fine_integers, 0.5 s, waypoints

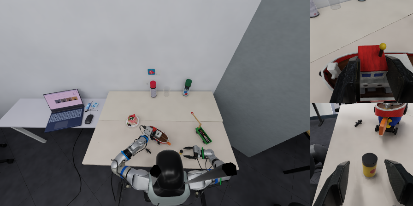R 204 -154 58, 14 95 -27, 99 -16 -3, 51. L 354 80 131, 75 -52 -40, -57 -82 0, 32. Camera -72 47 1008, 63 2 -78, 0 -100 -3
20398,-15362,5780,-15472,-12855,-11435,5108,35365,7980,13097,22738,-7117,14922,3196

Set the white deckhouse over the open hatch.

20966,-15592,6196,-15533,-12974,-11656,5184,35310,8026,13076,22565,-7128,15161,0
